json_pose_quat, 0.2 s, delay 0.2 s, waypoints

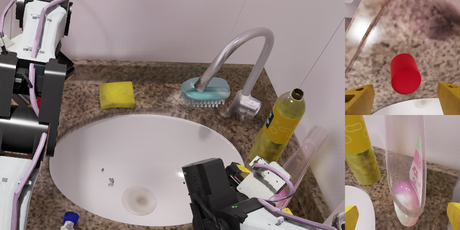R 203 -291 102, 45 -84 -30, -88 -48 2, 89. L 492 90 63, 14 -3 -99, 61 -79 11, 62. Camera -250 195 856, 61 -33 -72, -22 -94 25
{"right": {"position": [0.203, -0.291, 0.102], "rotation": [0.308, 0.695, -0.409, 0.505], "gripper": 0.089}, "left": {"position": [0.492, 0.090, 0.063], "rotation": [0.038, 0.943, 0.325, 0.060], "gripper": 0.062}}

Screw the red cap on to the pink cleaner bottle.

{"right": {"position": [0.201, -0.294, 0.108], "rotation": [0.323, 0.681, -0.411, 0.513], "gripper": 0.088}, "left": {"position": [0.486, 0.088, 0.060], "rotation": [0.029, 0.943, 0.328, 0.046], "gripper": 0.061}}
